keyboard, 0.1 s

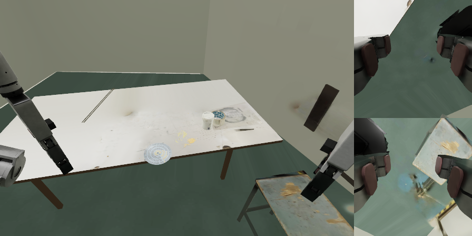R 448 516 302, 0 100 -1, 78 0 63, 101. L -436 510 391, 4 100 -4, 76 -6 -65, 102. Base. Camera 660, 0 62 79, 100 1 0

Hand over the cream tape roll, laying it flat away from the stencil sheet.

B 4 -1 0.2
